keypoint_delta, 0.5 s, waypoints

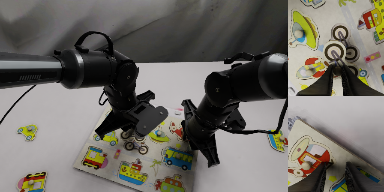R 108 436 297, -14 97 20, 24 23 -94, 25. L -44 407 320, 6 99 12, -74 12 -66, 11. Camera 477, -2 67 74, 100 3 0

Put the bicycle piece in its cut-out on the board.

R500502501498499504499502496 L509517493506499505491502488
